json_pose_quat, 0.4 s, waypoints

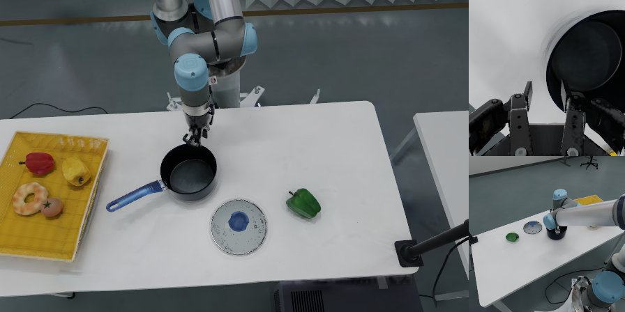R 435 200 120, 6 0 -100, 100 -2 6, 40. Camera 833 543 1022, -39 -22 -89, -46 89 -2
{"arm": {"position": [0.435, 0.200, 0.120], "rotation": [0.021, 0.713, 0.701, 0.023], "gripper": 0.040}}

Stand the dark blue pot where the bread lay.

{"arm": {"position": [0.441, 0.203, 0.057]}}
